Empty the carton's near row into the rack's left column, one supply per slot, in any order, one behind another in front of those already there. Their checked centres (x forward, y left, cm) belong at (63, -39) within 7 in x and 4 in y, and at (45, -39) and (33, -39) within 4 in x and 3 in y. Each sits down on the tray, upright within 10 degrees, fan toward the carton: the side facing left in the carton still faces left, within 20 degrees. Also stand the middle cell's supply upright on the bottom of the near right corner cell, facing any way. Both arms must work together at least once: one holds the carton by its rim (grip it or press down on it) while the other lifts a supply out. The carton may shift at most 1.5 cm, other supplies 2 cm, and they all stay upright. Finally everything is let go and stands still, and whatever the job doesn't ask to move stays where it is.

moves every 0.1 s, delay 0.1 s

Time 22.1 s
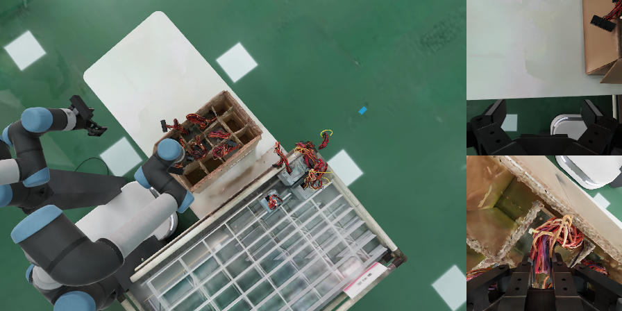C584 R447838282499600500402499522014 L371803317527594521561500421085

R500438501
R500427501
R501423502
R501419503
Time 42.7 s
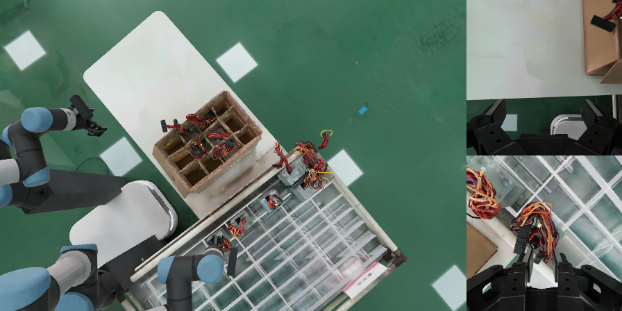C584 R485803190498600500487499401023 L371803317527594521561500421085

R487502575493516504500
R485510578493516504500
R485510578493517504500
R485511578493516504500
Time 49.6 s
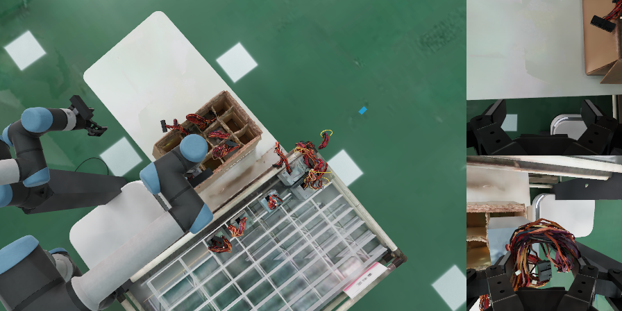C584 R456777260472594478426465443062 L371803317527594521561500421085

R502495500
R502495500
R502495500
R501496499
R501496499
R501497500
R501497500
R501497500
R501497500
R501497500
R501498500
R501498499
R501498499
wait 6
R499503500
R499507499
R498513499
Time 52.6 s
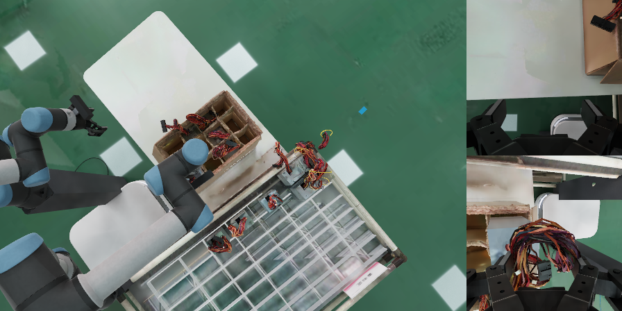C584 R456790259473594479426466443062 L371803317527594521561500421085

R500558501
R499563501
R499563501
R498559501
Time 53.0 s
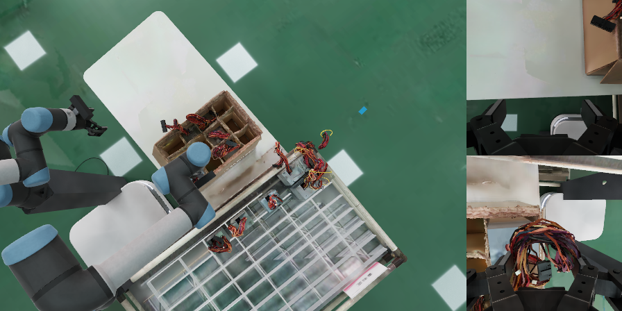C584 R457810260473594479426466443062 L371803317527594521561500421085

R498554501
R497548500
R497544500
R497536500
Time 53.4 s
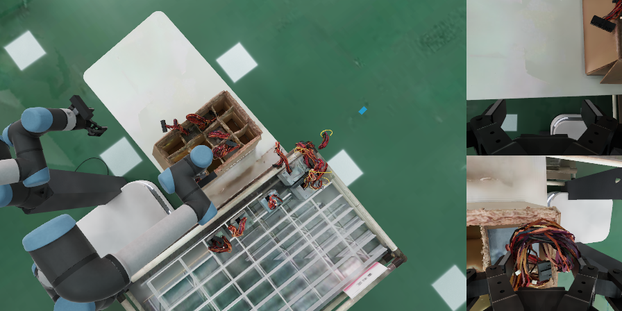C584 R457828260473594479426466443062 L371803317527594521561500421085

R497530500
R497522500
R496518499
R497511500
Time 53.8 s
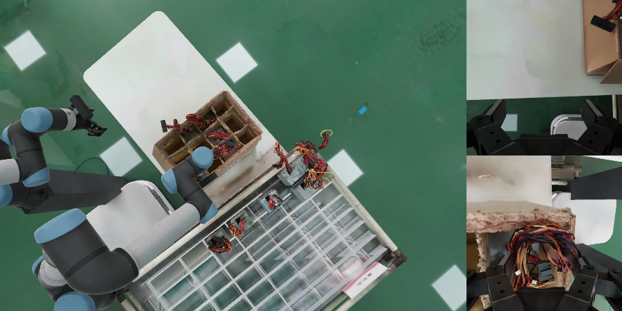C584 R457837260473594479426466443062 L371803317527594521561500421085

R497507499
R497504500
R497503500
R497503500
R497503500
R498503500
R498503500
R498503500
R498503500
R498503500
R498502500
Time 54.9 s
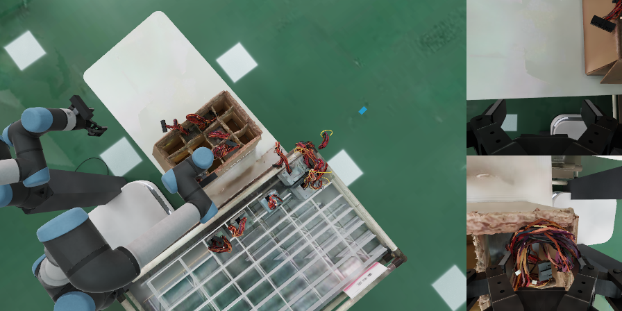C584 R457839260472594479426465443062 L371803317527594521561500421085

hold
hold
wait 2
R499501500500500500514
R499501500500500500514
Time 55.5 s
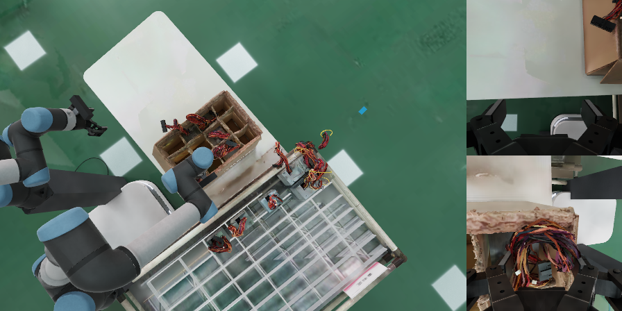C584 R456839260472594479426465443062 L371803317527594521561500421085

R500500500500500500514
R500499500500500500509
R501494501
R502489501
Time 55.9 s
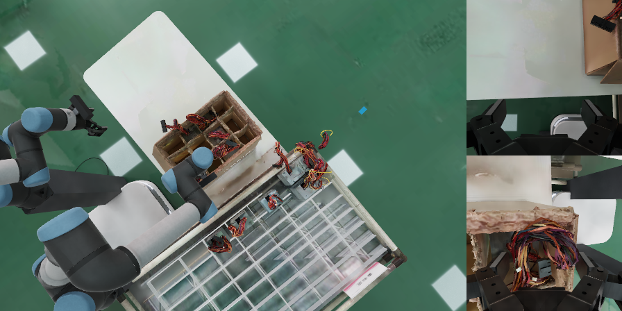C584 R456839260472594479426465443076 L371803317527594521561500421085

R505475503
R507464505
R510452507
R510448508
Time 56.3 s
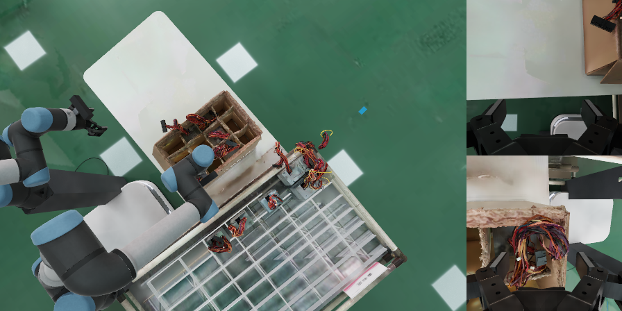C584 R457830261472593478426464443076 L371803317527594521561500421085

R510448507
R509452507
R507465505
R506475503
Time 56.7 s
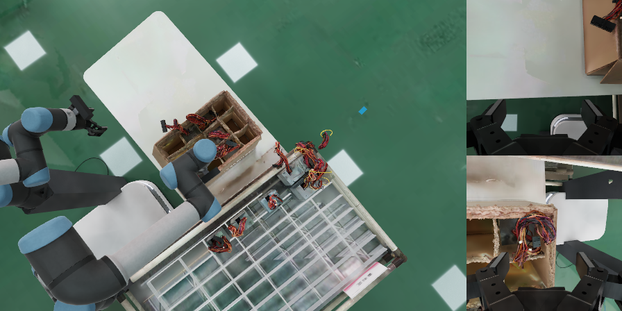C584 R460814263472593479426464443076 L371803317527594521561500421085

R503488501
R502493501
R502497500
R502497500
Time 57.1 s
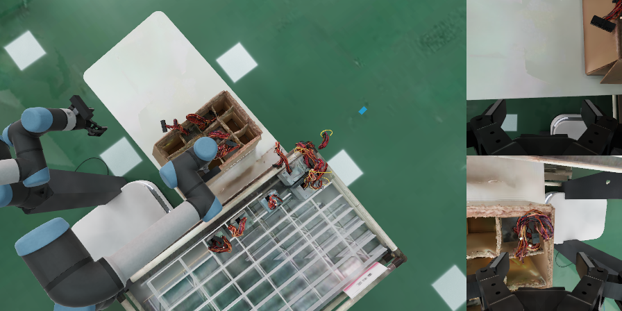C584 R461810264472593479426464443076 L371803317527594521561500421085

R501498500
R501498500
R501498500
R501498500
hold
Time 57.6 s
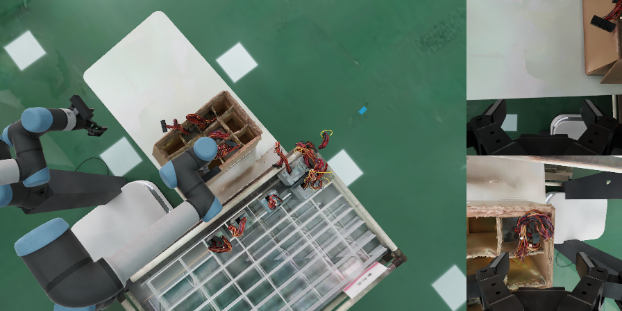C584 R461809264472594479426465443076 L371803317527594521561500421085

hold
hold
hold
hold
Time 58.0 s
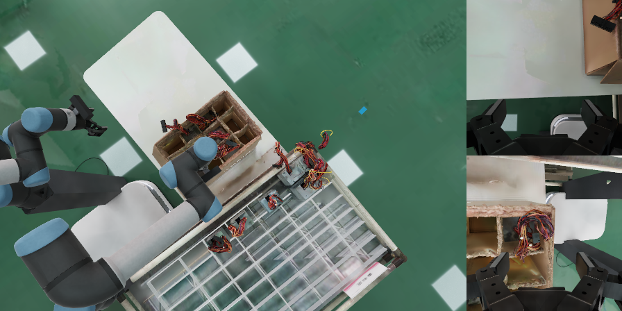C584 R461809264472594479426465443076 L371803317527594521561500421085

hold
hold
hold
hold
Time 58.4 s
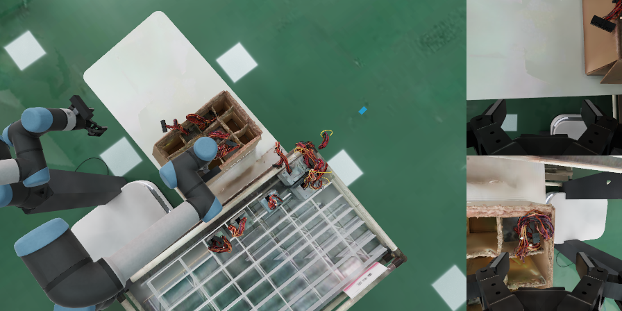C584 R461809264472594479426465443076 L371803317527594521561500421085

hold
hold
hold
hold
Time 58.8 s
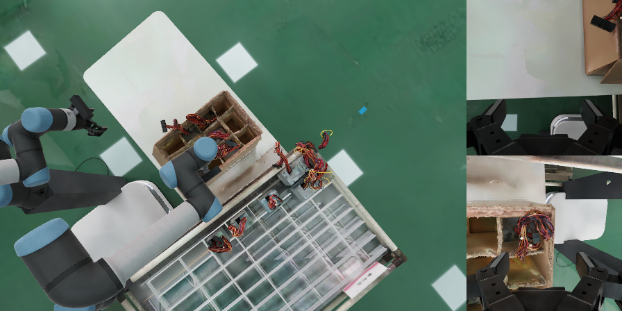C584 R461809264472594479426465443076 L371803317527594521561500421085

done
